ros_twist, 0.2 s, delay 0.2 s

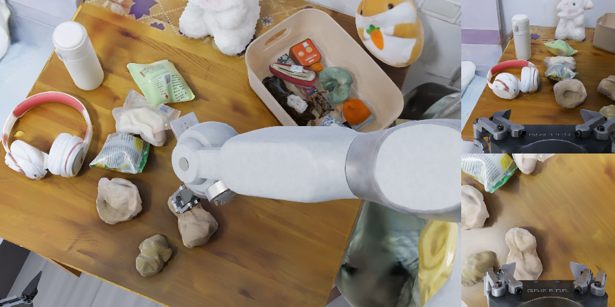R 450 42 107, 9 4 -99, 49 -87 1, 81. L 302 347 188, 79 -20 -58, -24 -97 0, 102. Camera 148 -17 1156, 35 2 -94, 5 -100 0

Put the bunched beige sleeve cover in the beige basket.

right_twist: {linear: {x: -0.017, y: 0.032, z: -0.012}, angular: {x: -0.02, y: 0.02, z: -0.02}}
right_gripper: {position: 0.082}
left_twist: {linear: {x: 0.000, y: 0.000, z: 0.000}, angular: {x: 0.00, y: 0.00, z: 0.00}}
left_gripper: {position: 0.102}
